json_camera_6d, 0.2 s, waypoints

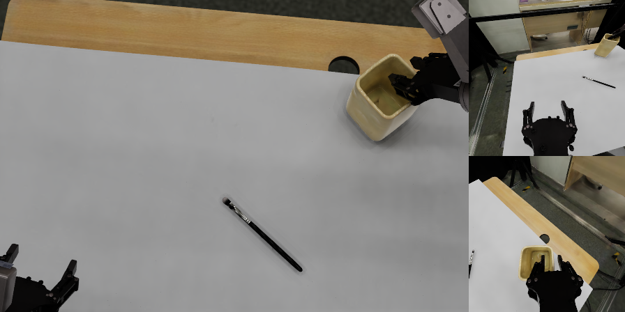R 245 -119 1065, -39 -24 89, 78 -60 18, 34. L -246 135 960, 20 -61 77, 97 26 -4, 70. Camera 1087, 0 -28 -96
{"right": {"position": [0.245, -0.119, 1.065], "rotation": [-0.487, -0.767, -0.418, 0.781, -0.596, 0.184], "gripper": 0.034}, "left": {"position": [-0.246, 0.135, 0.960], "rotation": [0.172, -0.753, -0.636, 0.966, 0.257, -0.043], "gripper": 0.070}}

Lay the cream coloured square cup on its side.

{"right": {"position": [0.244, -0.120, 1.070], "rotation": [-0.483, -0.770, -0.417, 0.786, -0.591, 0.182], "gripper": 0.000}, "left": {"position": [-0.246, 0.135, 0.960], "rotation": [0.172, -0.753, -0.636, 0.966, 0.257, -0.043], "gripper": 0.070}}
